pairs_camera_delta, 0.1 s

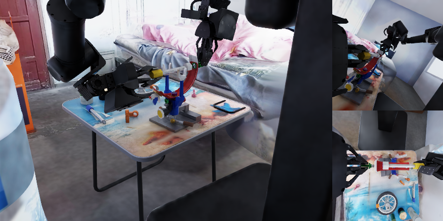R 130 -173 1049, -19 95 25, -62 -31 72, 7. L -36 -114 937, 80 -25 55, 31 95 -2, 24. Camera 461, 0 -92 -40

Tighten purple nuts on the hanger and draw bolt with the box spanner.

R: position x=-3 y=+0 z=-1 rotation rx=+0.1 ry=-0.1 rz=+0.1 grip=-7 | L: position x=+0 y=+0 z=+0 rotation rx=+0.1 ry=+0.0 rz=+0.0 grip=-24
